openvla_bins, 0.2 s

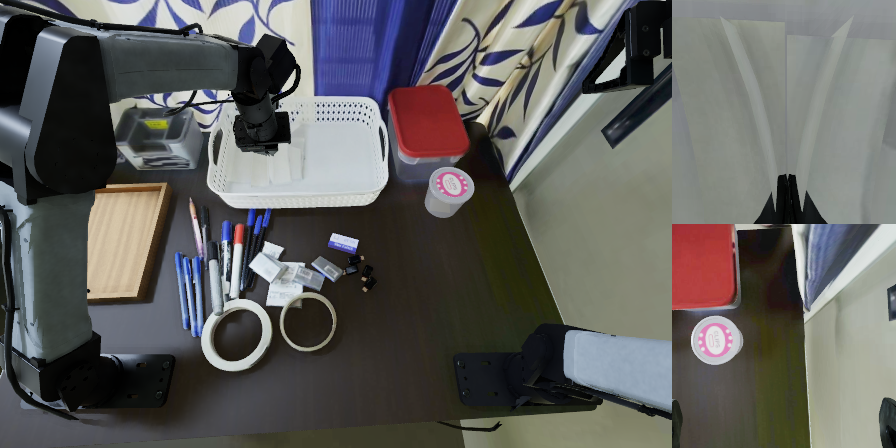R 323 -151 324, -1 3 100, 100 -1 1, 98. L -142 -158 663, -3 26 96, 99 -9 6, 2. Camera 515, 0 -48 -88

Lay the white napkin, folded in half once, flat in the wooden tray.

128 128 128 128 128 128 255 128 124 122 129 128 128 0
